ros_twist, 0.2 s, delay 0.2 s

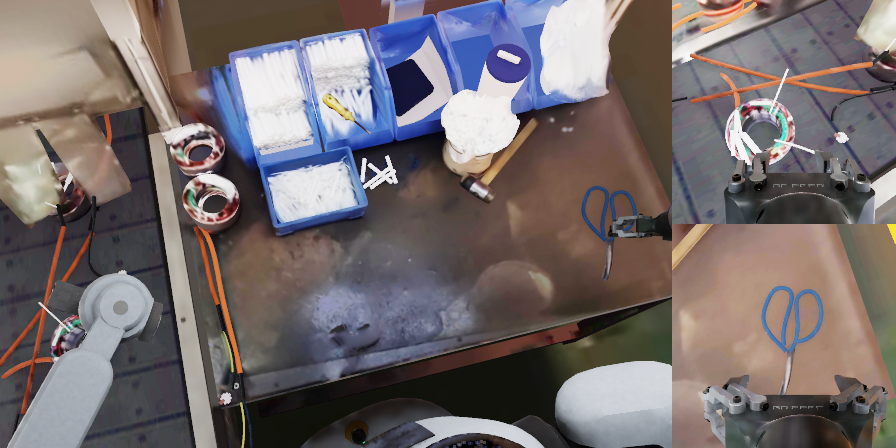R 219 -608 121, 17 -7 -98, -48 -88 -1, 101. L 485 352 138, 30 31 -90, 75 -66 2, 54. Camera 111 64 1253, 31 -14 -94, -42 -91 0

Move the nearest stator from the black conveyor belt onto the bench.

right_twist: {linear: {x: 0.006, y: -0.003, z: 0.001}, angular: {x: 0.00, y: -0.01, z: -0.01}}
right_gripper: {position: 0.102}
left_twist: {linear: {x: -0.005, y: -0.006, z: -0.001}, angular: {x: 0.00, y: 0.01, z: -0.01}}
left_gripper: {position: 0.054}
